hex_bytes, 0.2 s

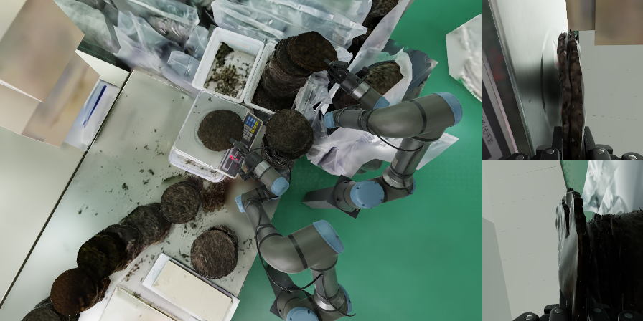R 376 1113 630, -70 7 71, -9 98 -19, 13. L -38 1199 292, -68 23 69, -17 -97 16, 20. Camera 1415, 0 99 17, 100 0 0

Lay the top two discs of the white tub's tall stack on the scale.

7E477F7F6800800800FFF8028717E080D7FE7FEFF6
